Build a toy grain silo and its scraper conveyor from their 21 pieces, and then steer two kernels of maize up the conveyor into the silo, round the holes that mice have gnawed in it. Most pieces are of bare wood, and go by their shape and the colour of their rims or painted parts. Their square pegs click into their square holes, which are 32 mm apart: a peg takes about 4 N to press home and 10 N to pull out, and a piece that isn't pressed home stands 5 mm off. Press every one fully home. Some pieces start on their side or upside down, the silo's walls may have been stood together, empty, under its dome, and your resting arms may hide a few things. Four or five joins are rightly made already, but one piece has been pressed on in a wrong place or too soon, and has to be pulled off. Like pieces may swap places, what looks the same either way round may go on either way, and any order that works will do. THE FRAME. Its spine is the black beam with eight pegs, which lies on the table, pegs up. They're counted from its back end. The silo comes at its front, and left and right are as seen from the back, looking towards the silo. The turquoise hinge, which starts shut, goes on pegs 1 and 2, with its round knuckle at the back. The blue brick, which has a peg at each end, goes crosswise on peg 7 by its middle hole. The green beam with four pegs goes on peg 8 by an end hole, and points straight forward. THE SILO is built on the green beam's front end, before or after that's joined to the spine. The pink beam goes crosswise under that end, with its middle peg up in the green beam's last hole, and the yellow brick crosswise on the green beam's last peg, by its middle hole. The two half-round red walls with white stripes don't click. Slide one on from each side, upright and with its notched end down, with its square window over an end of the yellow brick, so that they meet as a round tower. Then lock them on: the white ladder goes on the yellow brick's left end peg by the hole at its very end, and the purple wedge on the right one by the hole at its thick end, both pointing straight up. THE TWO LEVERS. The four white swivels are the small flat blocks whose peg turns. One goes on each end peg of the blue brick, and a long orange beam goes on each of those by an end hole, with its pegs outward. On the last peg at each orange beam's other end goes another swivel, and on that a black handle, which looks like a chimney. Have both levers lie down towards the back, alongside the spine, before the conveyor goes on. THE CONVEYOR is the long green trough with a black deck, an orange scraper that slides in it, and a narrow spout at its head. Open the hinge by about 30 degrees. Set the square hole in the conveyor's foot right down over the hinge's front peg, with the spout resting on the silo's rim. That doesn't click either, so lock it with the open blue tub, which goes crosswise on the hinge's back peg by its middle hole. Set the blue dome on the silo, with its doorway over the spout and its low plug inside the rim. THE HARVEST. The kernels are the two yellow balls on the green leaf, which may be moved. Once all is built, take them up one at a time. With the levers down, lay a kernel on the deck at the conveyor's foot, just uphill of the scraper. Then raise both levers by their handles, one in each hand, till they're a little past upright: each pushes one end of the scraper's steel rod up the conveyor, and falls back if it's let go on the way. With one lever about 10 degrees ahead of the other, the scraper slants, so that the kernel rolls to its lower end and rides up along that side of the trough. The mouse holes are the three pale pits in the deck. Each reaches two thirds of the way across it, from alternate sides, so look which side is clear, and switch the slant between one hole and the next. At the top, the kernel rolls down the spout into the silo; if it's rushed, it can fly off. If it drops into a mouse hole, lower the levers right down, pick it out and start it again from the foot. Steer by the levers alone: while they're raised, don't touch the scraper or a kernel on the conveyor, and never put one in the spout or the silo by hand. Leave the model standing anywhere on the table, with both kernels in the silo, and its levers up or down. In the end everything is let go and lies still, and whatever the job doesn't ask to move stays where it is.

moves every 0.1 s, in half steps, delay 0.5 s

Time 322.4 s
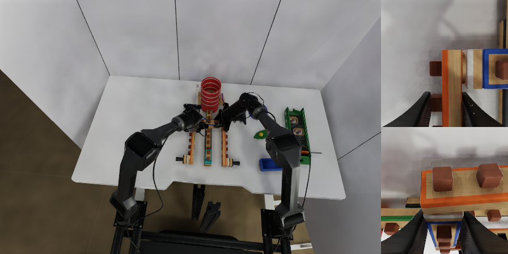C560 R535737393450587503495500400031 L507741385502596527600500493026

R504502498 L498502500514500501490
R504502498498502498525 L500502500512500501525
R506502498498502498525 L502502500508500501525
R506502498498502498521 L502500500504500502521
R510488503
R511478509 L502502504
R509478509 L502502504
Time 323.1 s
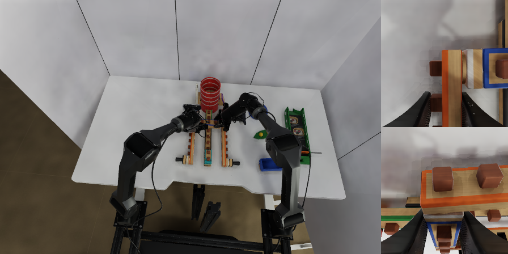C560 R535737393450587503496501400034 L506741385503595531600499493029

R507480508 L502502502
R505482508
R504488504
R512478501 L500484494
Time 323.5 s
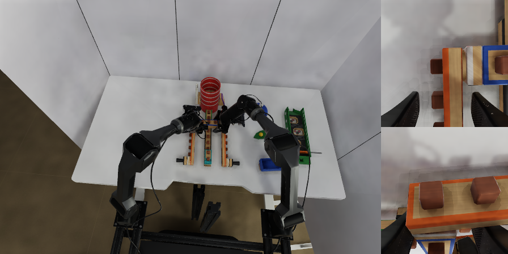C560 R535740391451587500496498400054 L506741385502595532600500493050

R520466497 L499466488
R528454494 L499450482
R532448494 L496438478
R522466492 L498434470496508502477
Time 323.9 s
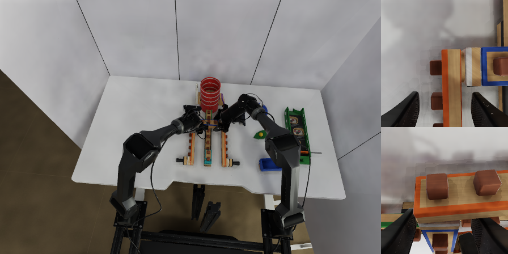C560 R535738393451587503495500400054 L506740385502594533600500493050

R512484493 L503432464492520505477
R502500494 L516438443489554509488
R500504494 L527444426483584511500
R500504494 L534456415483608511500
